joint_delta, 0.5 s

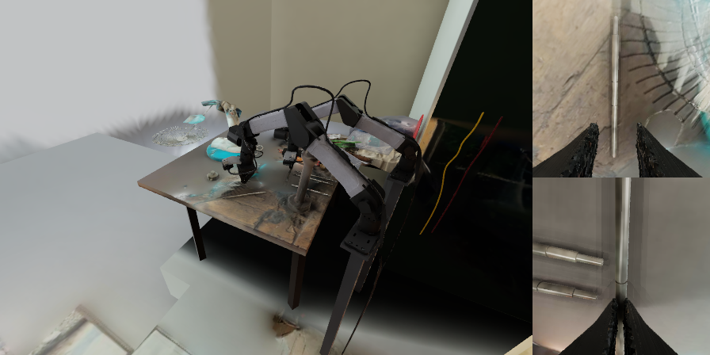R joints 17 159 131 -62 -4 -98, 486 -74 29, -2 6 -100, 91 41 1, 7. L joints -1 148 124 -58 -6 -54, 529 239 92, 14 10 -98, 80 -60 6, 33. Camera -78 815 645, 53 -64 -55, -77 -64 0

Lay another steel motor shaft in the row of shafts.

R506389445466492581493 L500500500500500500501
